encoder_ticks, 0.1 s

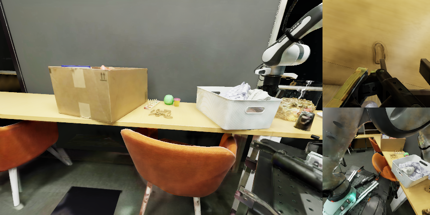R joints -61 42 6 -92 -11 135 -106, 378 -591 104, -5 -6 -100, -83 55 1, 53. Camera 348 417 292, 63 -71 -31, -74 -68 5
1354,2530,2113,1006,1922,3586,842,53

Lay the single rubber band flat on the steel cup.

1332,2629,2152,1139,1951,3535,768,54
